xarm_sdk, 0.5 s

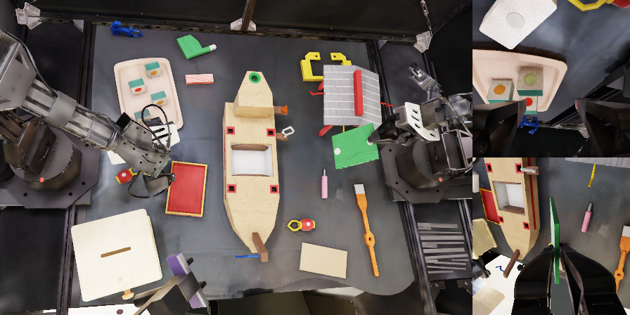R 4 -230 224, 5 53 -85, -1 -85 -53, 5. L 76 283 79, 59 24 -77, -38 92 0, 51. Camera -255 197 861, 31 -18 -93, -4 -98 18
right.set_servo_cartesian([3.8, -229.7, 223.6, -147.9, -2.3, -1.9])
right.set_gripper_position(77)
left.set_servo_cartesian([76.2, 283.2, 78.8, -179.9, 40.0, -157.5])
left.set_gripper_position(829)

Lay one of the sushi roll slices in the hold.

right.set_servo_cartesian([3.8, -229.8, 223.5, -148.0, -2.3, -1.9])
right.set_gripper_position(0)
left.set_servo_cartesian([94.0, 270.9, 62.1, -180.8, 41.6, -158.5])
left.set_gripper_position(839)
